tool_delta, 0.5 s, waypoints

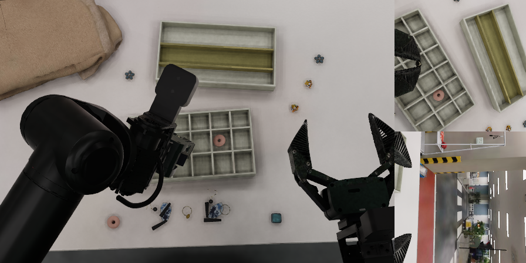R 206 736 239, -11 5 99, 99 0 11, 95. L -37 882 224, 18 93 33, 89 -1 -46, 12. Camera 943, 0 97 26, 100 0 0

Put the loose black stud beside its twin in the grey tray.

L490512516501500500515
